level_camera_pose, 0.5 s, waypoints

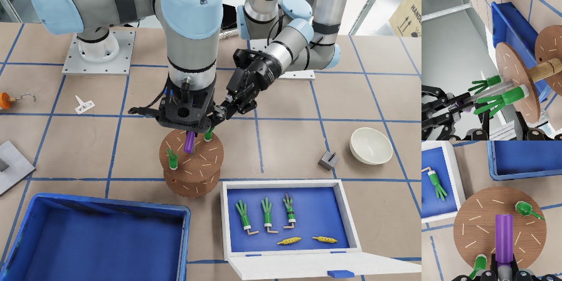R -10 510 320, 0 100 0, -99 0 16, 15. L 70 546 401, -66 21 -72, 38 92 -8, 30. Camera 813, 5 86 50, 100 -6 0
R498628330500600500401500516015 L517636350434521428538592492030

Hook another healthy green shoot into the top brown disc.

R498628330500600500401500516000 L520638345435528429523596517030
